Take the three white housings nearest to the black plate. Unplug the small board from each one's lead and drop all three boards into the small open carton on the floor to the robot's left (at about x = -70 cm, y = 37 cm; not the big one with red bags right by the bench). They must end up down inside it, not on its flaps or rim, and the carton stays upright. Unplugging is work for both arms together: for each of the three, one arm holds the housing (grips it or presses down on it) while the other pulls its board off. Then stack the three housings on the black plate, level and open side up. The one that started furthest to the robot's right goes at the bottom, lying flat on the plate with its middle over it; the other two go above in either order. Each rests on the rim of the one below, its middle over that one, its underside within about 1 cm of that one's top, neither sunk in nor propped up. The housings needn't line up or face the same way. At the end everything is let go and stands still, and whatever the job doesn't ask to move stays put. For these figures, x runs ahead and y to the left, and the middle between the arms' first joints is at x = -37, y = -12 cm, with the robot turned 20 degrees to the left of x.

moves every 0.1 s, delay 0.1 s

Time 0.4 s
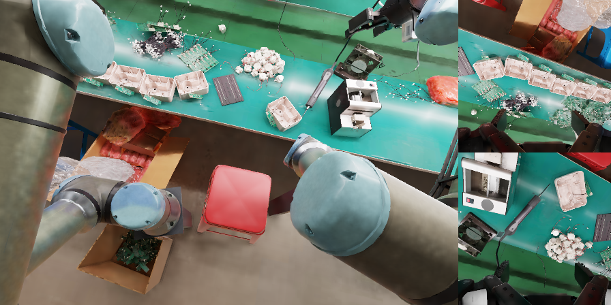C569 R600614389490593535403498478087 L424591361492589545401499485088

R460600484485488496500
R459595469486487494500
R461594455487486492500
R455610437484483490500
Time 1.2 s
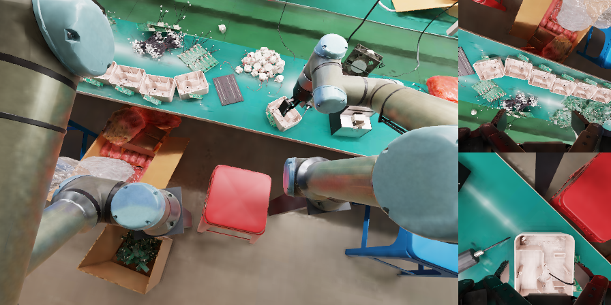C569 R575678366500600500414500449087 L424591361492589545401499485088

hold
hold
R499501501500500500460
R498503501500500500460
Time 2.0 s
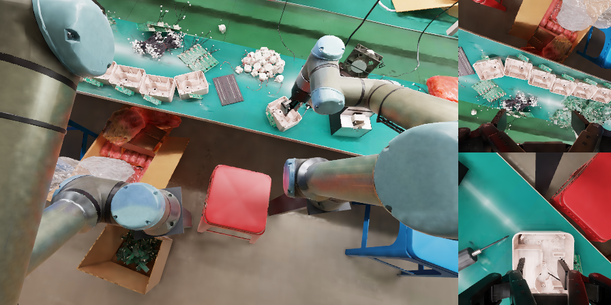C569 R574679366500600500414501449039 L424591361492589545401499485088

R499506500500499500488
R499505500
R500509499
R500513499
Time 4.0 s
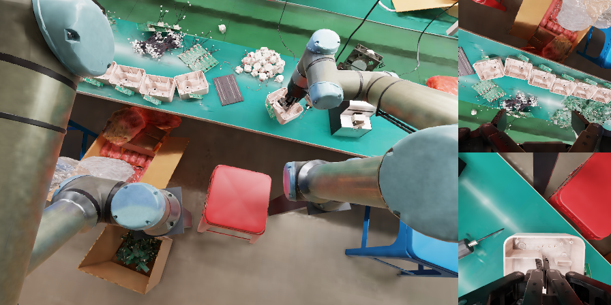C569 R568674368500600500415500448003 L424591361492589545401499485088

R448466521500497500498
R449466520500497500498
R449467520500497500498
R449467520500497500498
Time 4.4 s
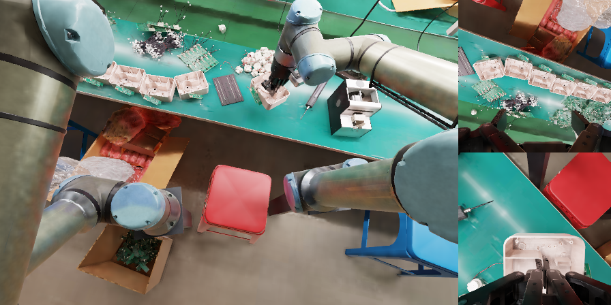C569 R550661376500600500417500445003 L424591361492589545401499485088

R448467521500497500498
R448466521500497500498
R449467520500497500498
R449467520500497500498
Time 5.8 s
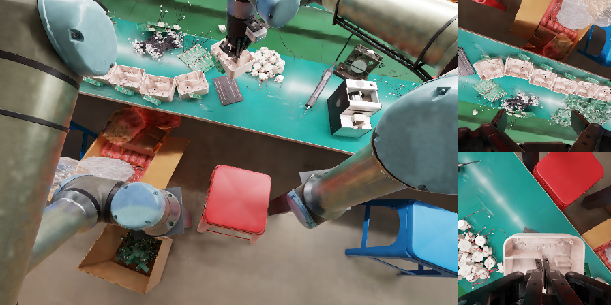C569 R515639389500600500421500439003 L426592363493588546401498488088

L537525535506519507500
L547530538507522508500
L555534537509524510500
L563536533510526510500
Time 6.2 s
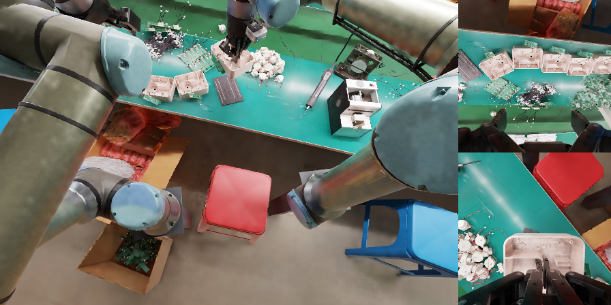C569 R515639389500600500421500439003 L440601376497584555401489512088

L567538527511527511500
L570538519511527510500
L570537510512527510500
L568535502513527509500
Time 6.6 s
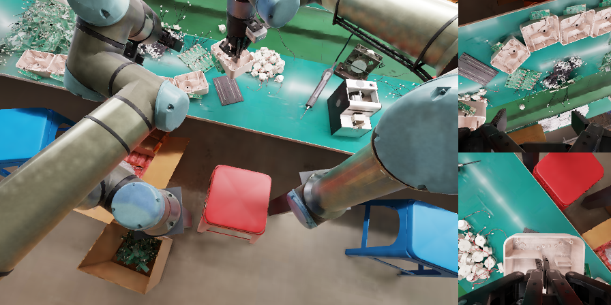C569 R515639389500600500421500439003 L464615385507575565413472541088

L562533495513525509500
L555530489512523508500
L548526485511520507500
L540521484510518506500
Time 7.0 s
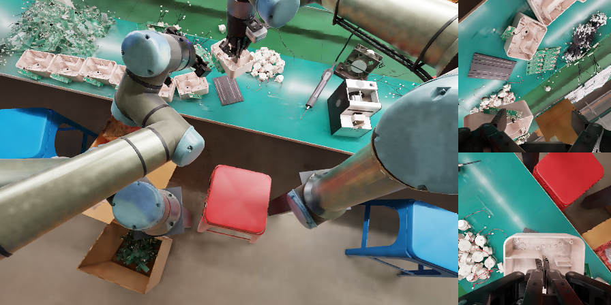C569 R515639389500600500421500439003 L487626383521566572433456560088

L531516485508514505500
L521511488506510503500
L512507492504506502500
L505503496502503501500
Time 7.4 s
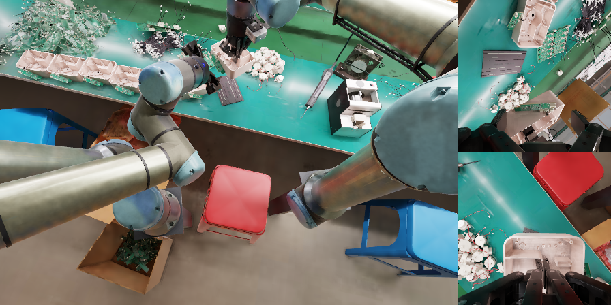C569 R515639389500600500421500439003 L497632378530560574446446565088

L502501499
hold
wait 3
L501503504498500498500
L502507509496500497500
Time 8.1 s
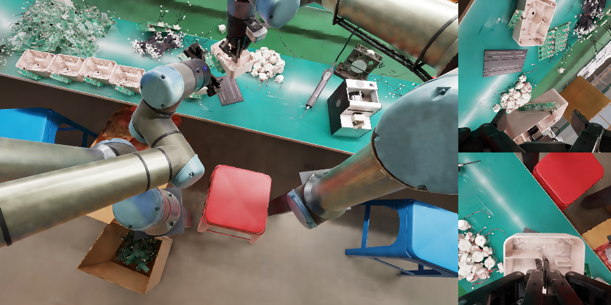C569 R515639389500600500421500439003 L498633378531560574448446566088

L502510513495500496500
L502510513495500496500
L501506508497500497500
L502506508
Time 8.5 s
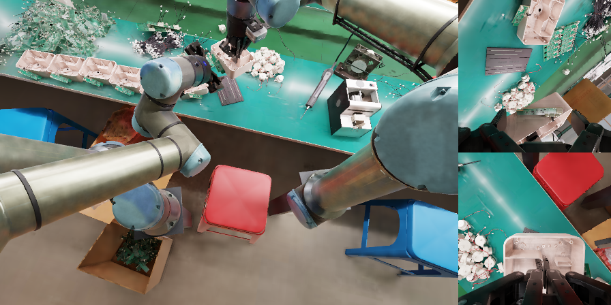C569 R515639389500600500421500439003 L499636382534562570446452569088

L503507509498500499500
L503509511
L503508509
L502505506501500500494
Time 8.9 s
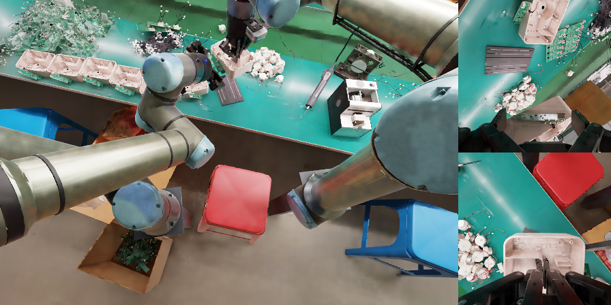C569 R515639389500600500421500439003 L500638385535563569445455570088

L502504504501500500494
L500501502500500500460
L499501500499499500460
L499500499500499500460
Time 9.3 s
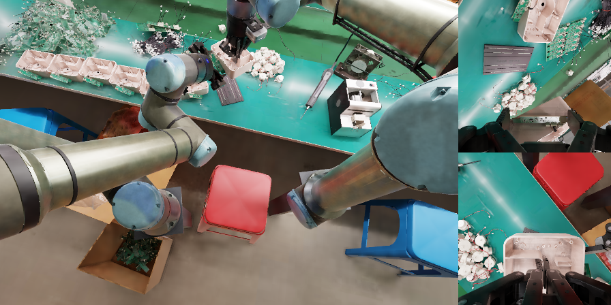C569 R515639389500600500421500439003 L501640386535563569445454570075

L499500499500500500460
L498500499500500500460
L497500498500500500460
L493500496
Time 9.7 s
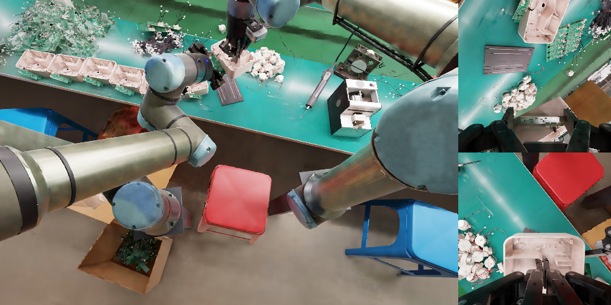C569 R515639389500600500421500439003 L501640386535563569445454570070

L491500494
L485494490
L482488486
L477482483
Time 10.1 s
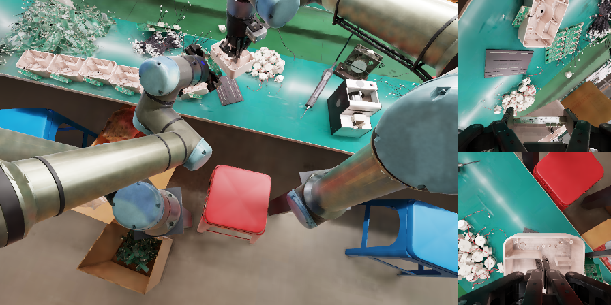C569 R515639389500600500421500439003 L497638383535563569445454570070

L476482481
L463476491500505500490
L452471501500510500490
L444466510500513500490
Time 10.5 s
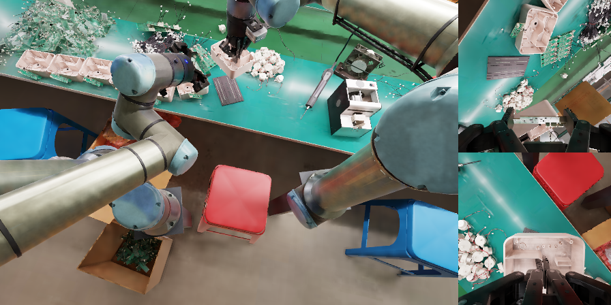C569 R515639389500600500421500439003 L486630379538563568447454572070

L446467509500513500490
L465479506500508500490
L485491502500503500490
hold
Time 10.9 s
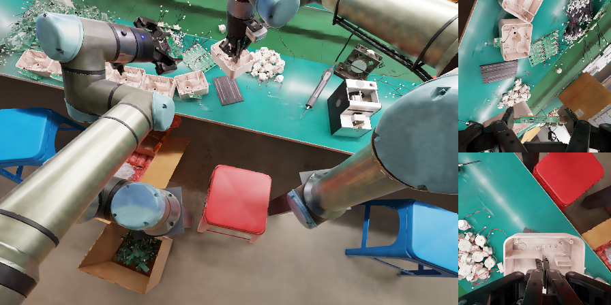C569 R515639389500600500421500439003 L470620381547562562458454578070

hold
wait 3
L496504502499499500490
L485512506497495501490
L466525512494489502490
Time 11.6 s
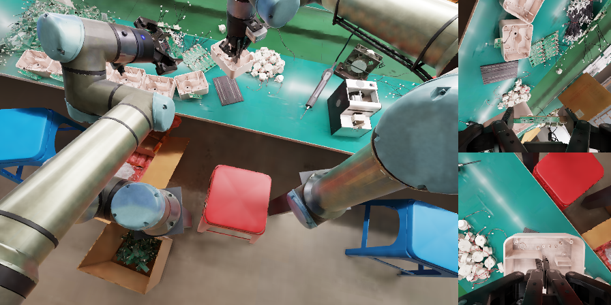C569 R515639389500600500421500439003 L469621382546563562457455578070

L446539516492483502490
L426553516489478503490
L409564510487473503490
L394574500484469503490
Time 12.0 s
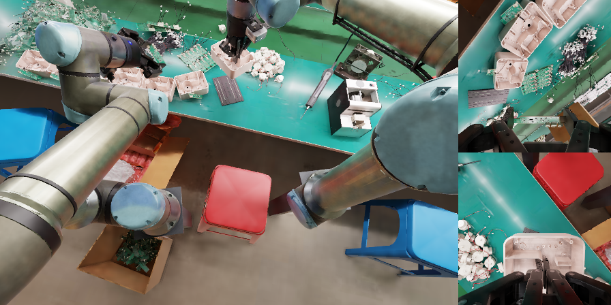C569 R515639389500600500421500439003 L448636387530571563441462571070

L382583484483465502490
L373590464481462501490
L418558470488475501490
L418561455487474500490
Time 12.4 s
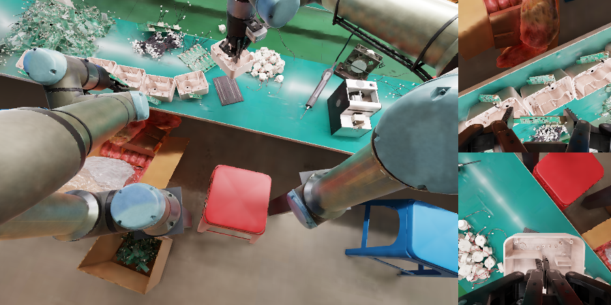C569 R515639389500600500421500439003 L407666380502585553416473547070

L411571433485469500490
L422564439486472499490
L432562425486473499490
L434569402484469498490
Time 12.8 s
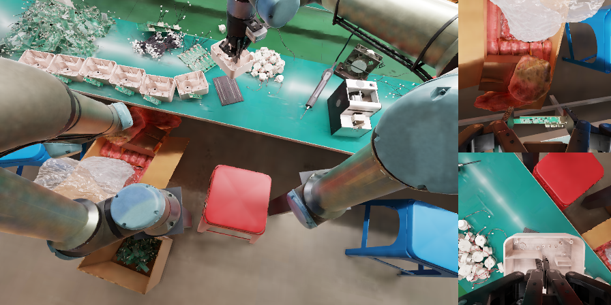C569 R515639389500600500421500439003 L379688359487592536404479520070

L442561411486472498490
L459556404487472497490
L469560385485469496490
L475554398487474496490
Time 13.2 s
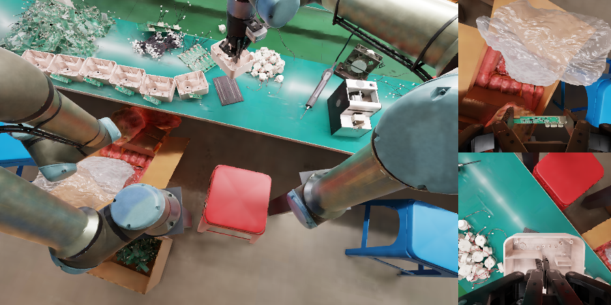C569 R515639389500600500421500439003 L360710325482597513402483488070

L492548399487475496490
L506549388487473495490
L507543400488476495490
L520537410489478494490
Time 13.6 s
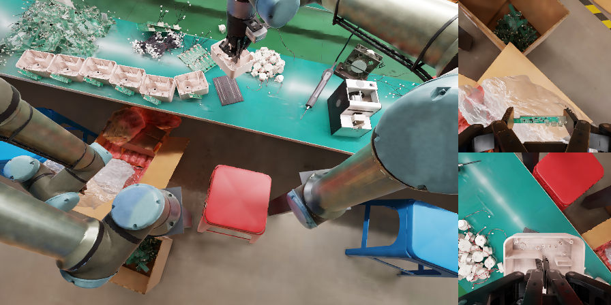C569 R515639389500600500421500439003 L357730283488599489411484457070

L532536407488477494490
L551545381485469492490
L557535402488474492490
L556528421490478492490
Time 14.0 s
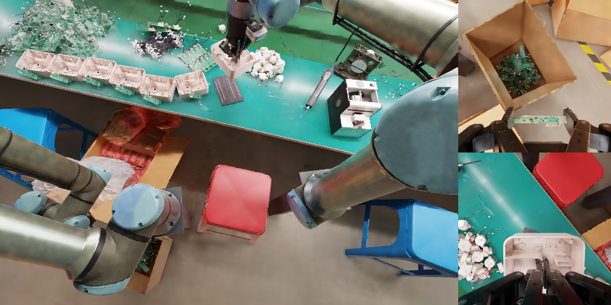C569 R515639389500600500421500439003 L370744248502596472427482434070

L551520440492483493490
L540514458494487495490
L525508476497492497490
L511504490499497499490
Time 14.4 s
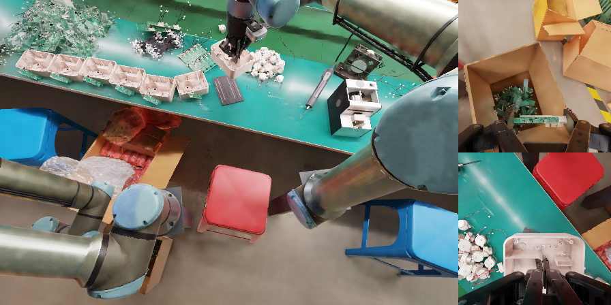C569 R515639389500600500421500439003 L387751227516592465440481422070

L503501497
hold
hold
hold
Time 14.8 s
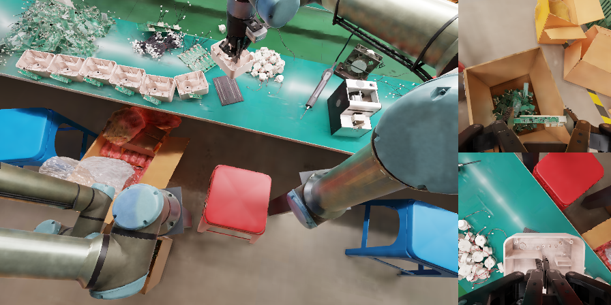C569 R515639389500600500421500439003 L389751225517592465441481421070

L500500500500500500518
L500499500500500500518
L500499500500500500518
L500498500500500500512
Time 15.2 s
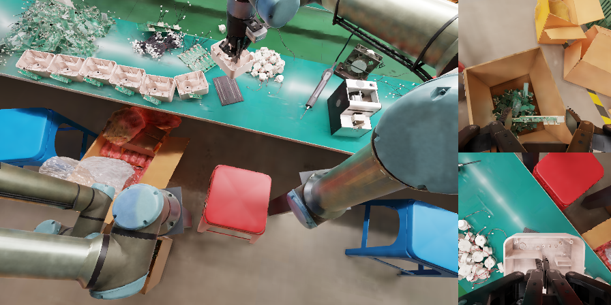C569 R515639389500600500421500439003 L389751225517592465441481421081

L497492512499503500500
L495485523498507500500
L493475540497513500500
L493470548497516500500
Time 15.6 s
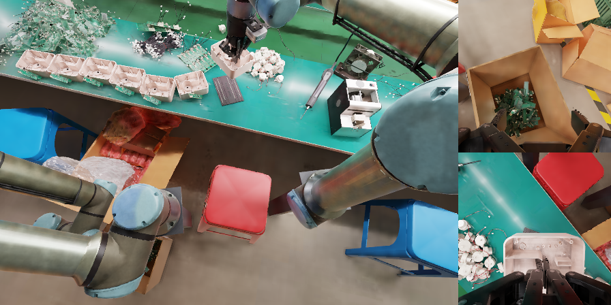C569 R515639389500600500421500439003 L388748231515591462437480425088

L493466555498518501500
L494467555499518501500
L497467555500517501500
L498468555501517500500
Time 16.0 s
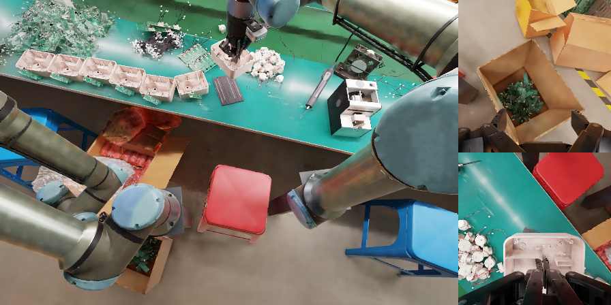C569 R515639389500600500421500439003 L385736250506590458422478441088

L501467556502517500500
L502467556503518500500
L506467555503517501500
L507468555504517501500
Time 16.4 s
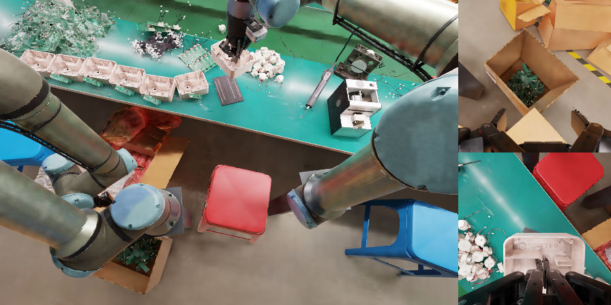C569 R515639389500600500421500439003 L386724270496591459411479459088

L510468555505517501500
L511467555506518501500
L514467554506517501500
L516467553507517500500
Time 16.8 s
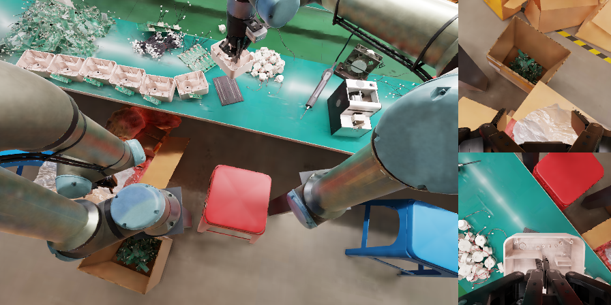C569 R515639389500600500421500439003 L389712289487593467405479479088

L519468553508517500500
L521467553509518500500
L523467552509517500500
L525467552510517500500
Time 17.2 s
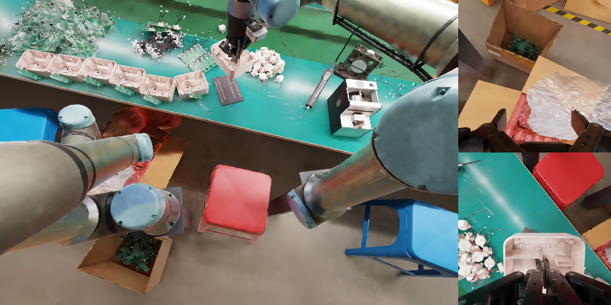C569 R515639389500600500421500439003 L396700308481596480402480498088

L527467550511517499500
L529467549512518499500
L525472539510515499500
L520479530508511500500
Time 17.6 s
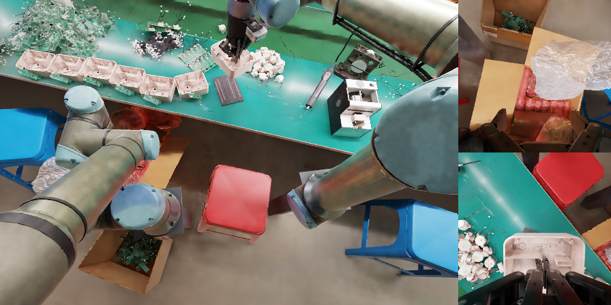C569 R515639389500600500421500439003 L406688326479598498404480517088

L511489515504505500500
L505495507
hold
hold
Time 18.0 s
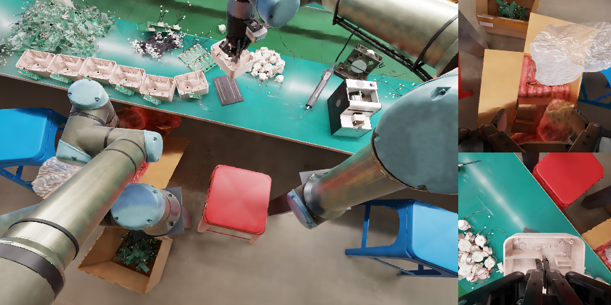C569 R515639389500600500421500439003 L409685332479598504405479522088

hold
R500505502500498500498
R500519508500493500498
R499538515500485500498
R500556520500478500498
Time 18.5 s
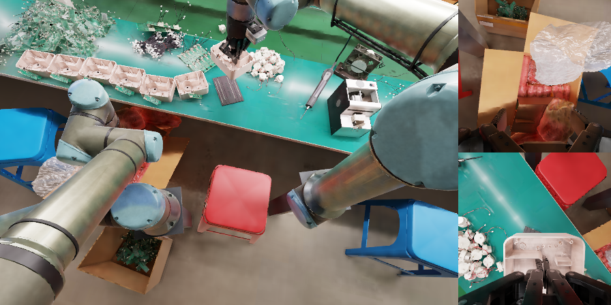C569 R515643391500600500424500435003 L409684332479598504405479522088

R501567521500474500498
R504572519500472500498
R506570514500473500498
R507563510500475500498
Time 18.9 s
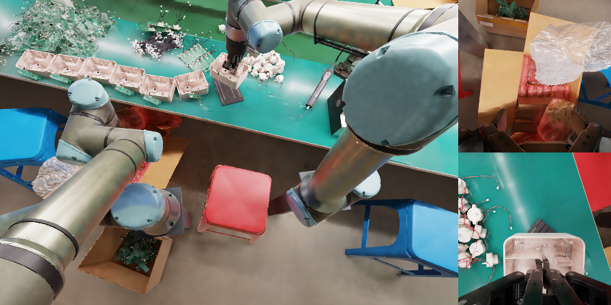C569 R516666398500600501449501414003 L409684332479598504405479522088

R507551506500480500498
R505533503500487500498
R502515501500494500498
R500504500
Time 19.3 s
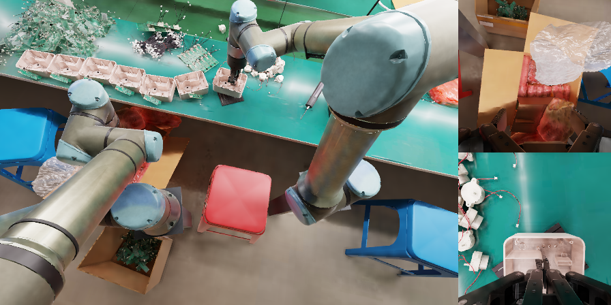C569 R518683400500600501471501404003 L409684332479598504405479522088

hold
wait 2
R500505501
R500510501
R500512500
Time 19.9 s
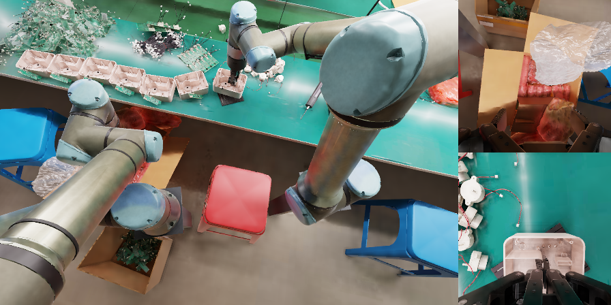C569 R518684400500600501471501404003 L409684332479598504405479522088

R500510500
R500507500
R500505500
R500503500500500500518
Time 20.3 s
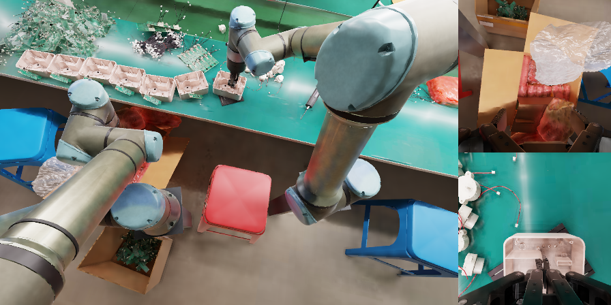C569 R518688400500600501471501404003 L409684332479598504405479522087

R500502500500500500518
R500501500500500500518
R501500499
R501487499
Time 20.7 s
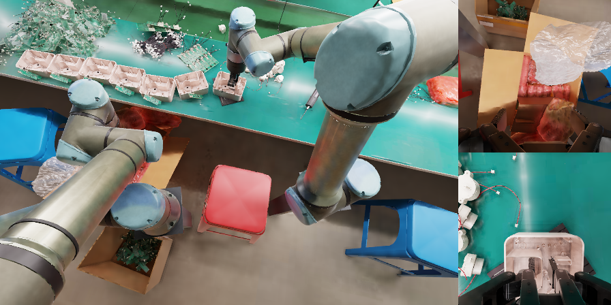C569 R518688400500600501471501404021 L409684332479598504405479522087

R500475499
R493460501
R485456502
R473460502
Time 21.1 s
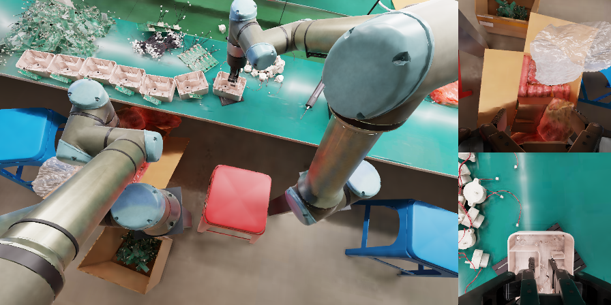C569 R517679400500600500471500404021 L409684332479598504405479522087

R466467501
R475482501
R490493500
hold
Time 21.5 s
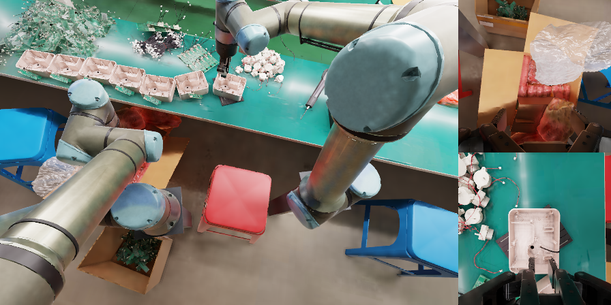C569 R508669400500600501472501404021 L409684332479598504405479522087

hold
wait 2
R496500502500498500500
R485503503500491500500
R470508505500481499500
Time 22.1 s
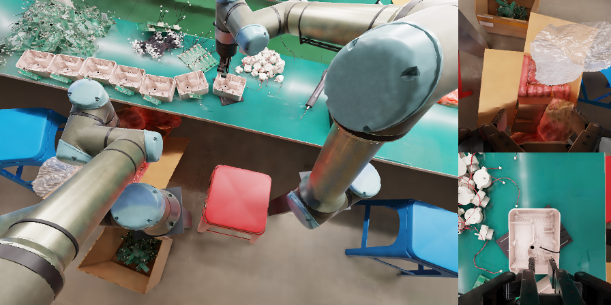C569 R507669401500600501473501404021 L409684332479598504405479522087

R458513505499473499500
R450516505499468500500
R448518503499467500500
R450518500500469500500
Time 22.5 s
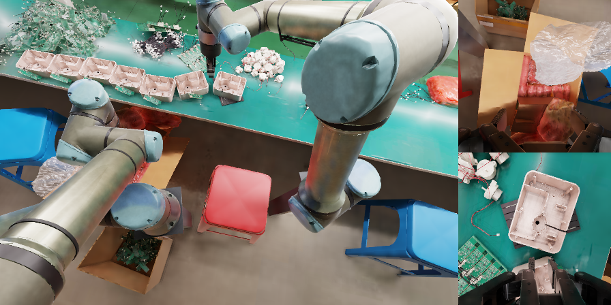C569 R492673402500600500507500400021 L409684332479598504405479522087

R458516499500475500500
R473511498500483500500
R487505499500492500500
R496501500
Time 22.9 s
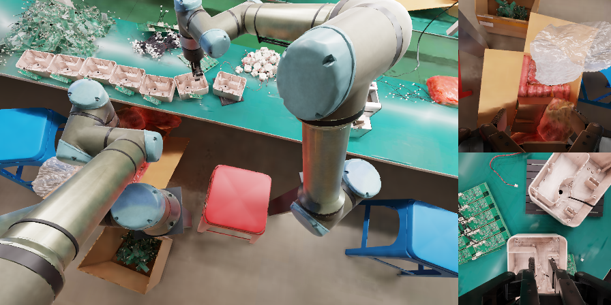C569 R479679402500600500535500406021 L409684332479598504405479522087

hold
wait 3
R498503501
R496506503
R496508504
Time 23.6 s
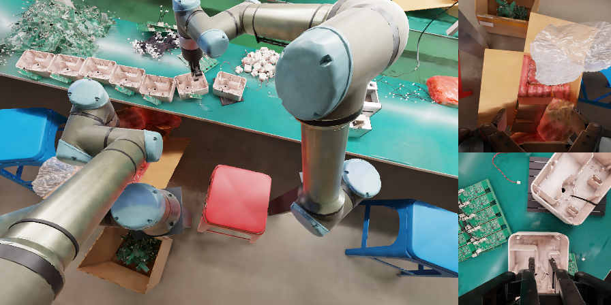C569 R478679403500600500536500407021 L409684332479598504405479522087

R497508503
R499511501
R500513501
R500516500
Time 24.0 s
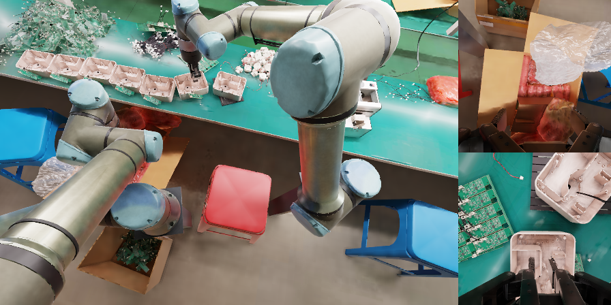C569 R477683404500600500536500407021 L409684332479598504405479522087

R500516500
R501515499
R501513499
R501510499500500500491
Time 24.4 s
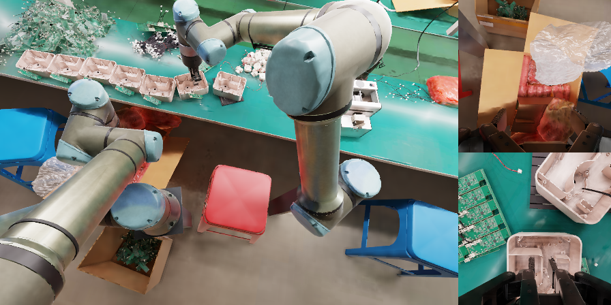C569 R477688404500600500536500407021 L409684332479598504405479522087

R500507500500500500491
R500503500500500500480
R500501500500500500488
R500500500500500500489
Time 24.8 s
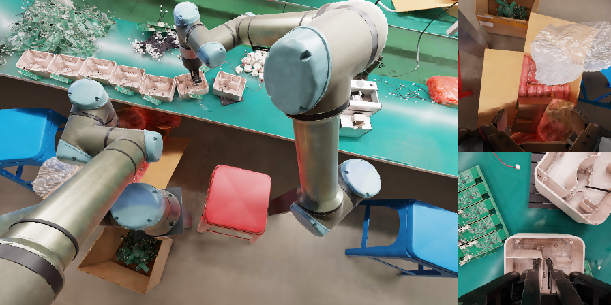C569 R477690403500600500536500407007 L409684332479598504405479522087

hold
R500493500 L507493510503504500500
R500485500 L514486520506508499500
R500474500 L525476533510514499500
